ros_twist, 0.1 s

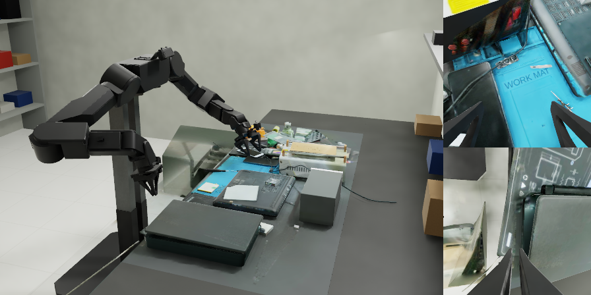R 213 -362 117, 28 2 -96, 96 6 29, 8. L 405 259 80, 58 -27 -77, -39 -92 4, 79. Camera 939 -1669 826, -32 88 -34, 94 34 0

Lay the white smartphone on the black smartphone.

right_twist: {linear: {x: 0.000, y: 0.000, z: 0.000}, angular: {x: 0.00, y: 0.00, z: 0.00}}
right_gripper: {position: 0.009}
left_twist: {linear: {x: -0.070, y: 0.122, z: -0.005}, angular: {x: -0.07, y: -0.05, z: -0.04}}
left_gripper: {position: 0.086}
